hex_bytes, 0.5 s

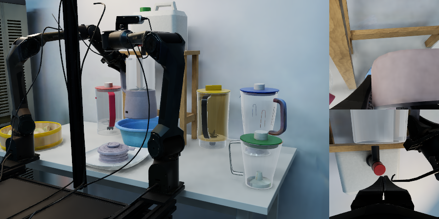R -128 -21 1330, 21 0 98, -98 -2 21, 0. L -182 97 1474, 52 71 47, 76 -13 -64, 17. Camera 421, 0 18 98, 100 1 0

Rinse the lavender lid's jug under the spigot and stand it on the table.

8087859557F78077FFFFF800800800800800800FFF
